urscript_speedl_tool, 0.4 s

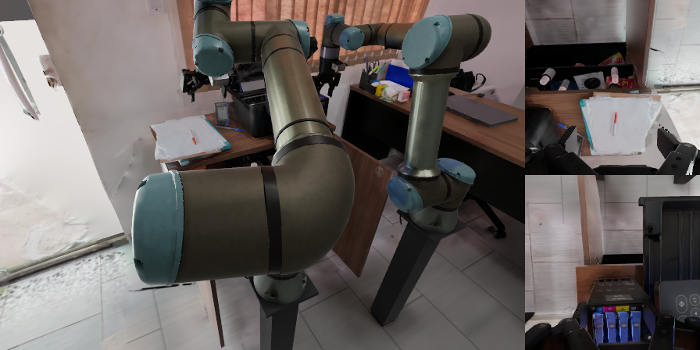R 276 472 1246, -1 100 4, -89 1 -46, 66. L -158 306 799, -20 87 45, -91 0 -42, 88. Camera 944, 0 59 81, 100 0 0

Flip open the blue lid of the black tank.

speedl(in_tool([-0.002, 0.003, 0.009, 0.00, 0.00, 0.00]), a=5) # right
rq_move(62) # right
speedl(in_tool([0.000, 0.000, 0.000, 0.00, 0.00, 0.00]), a=5) # left
rq_move(0) # left
